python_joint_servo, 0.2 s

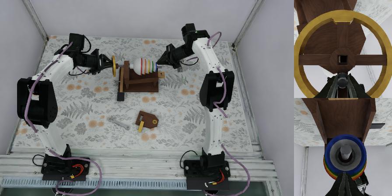R joints 10 130 124 -72 -51 105, 448 -90 178, -1 79 -61, -100 -1 0, 0. L joints -7 105 81 -30 49 -113, 429 131 179, 30 -79 -54, 94 15 30, 12. Camera -188 -18 956, 49 -2 -87, 1 -100 3
right.servo_j([0.178, 2.273, 2.172, -1.257, -0.885, 1.836])
right.gripper.move(0.000)
left.servo_j([-0.114, 1.827, 1.411, -0.527, 0.848, -1.967])
left.gripper.move(0.012)

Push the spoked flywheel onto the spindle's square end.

right.servo_j([0.178, 2.273, 2.172, -1.257, -0.886, 1.836])
left.servo_j([-0.103, 1.868, 1.451, -0.554, 0.898, -1.925])
left.gripper.move(0.000)
